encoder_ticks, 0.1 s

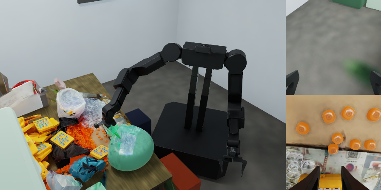R joints -22 53 33 -68 -72 -37 70, 481 -521 52, -1 0 -100, -63 -78 1, 30. L joints 6 -10 0 85 1 -1 -35, 609 279 78, 83 9 -55, 1 -99 -15, 99. Torso joints 200. Base. Camera 1624 100 1222, -78 -26 -56, -32 95 0
1801,2651,2419,1270,1229,1622,2840,30,2118,1938,2047,3018,2058,2042,1650,99,200,0,0,2048

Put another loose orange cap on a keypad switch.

1789,2643,2423,1307,1229,1645,2835,30,2118,1938,2047,3018,2058,2042,1650,99,200,0,0,2048
